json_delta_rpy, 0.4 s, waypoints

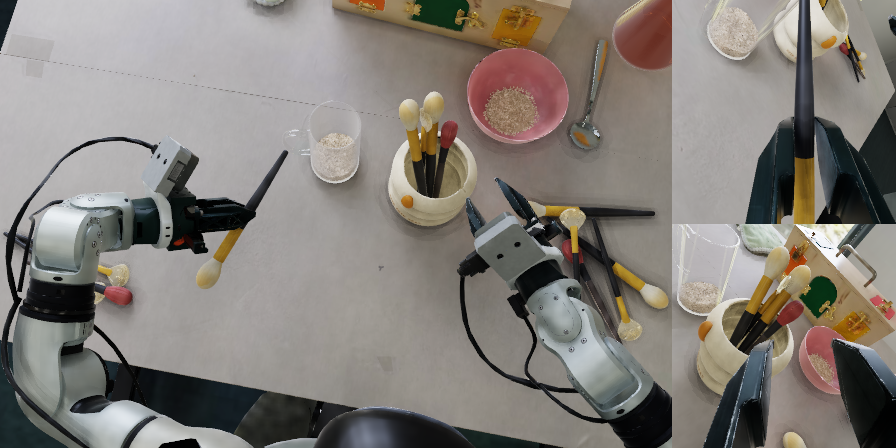R 349 -52 170, 76 58 -30, 65 -61 46, 34. L 273 211 138, 43 -76 -49, -39 -64 66, 12. Camera 91 54 908, 24 6 -97, 25 -97 0

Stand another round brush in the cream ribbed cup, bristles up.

{"right": {"position": {"x": -44.1, "y": -24.9, "z": -2.0}, "rotation": {"roll": -16.5, "pitch": -24.8, "yaw": 10.9}}, "left": {"position": {"x": 10.3, "y": -155.6, "z": 28.2}, "rotation": {"roll": -23.5, "pitch": 9.2, "yaw": -18.3}, "grip": 0.00}}
